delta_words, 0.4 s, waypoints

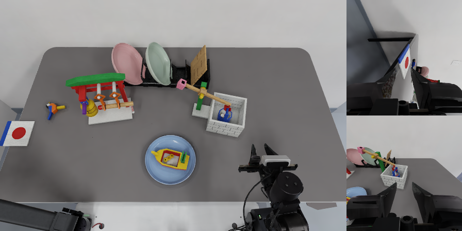R 289 691 232, -2 34 94, 100 1 2, 39. L -701 851 265, 30 37 88, 13 -93 35, 35. Camera 880, 1 89 45, 100 -1 0

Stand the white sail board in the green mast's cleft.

R down 1 tipaway 0 open 1 L left 5 down 10 away 4 tipaway 8 ccw 3 tipright 2 close 1
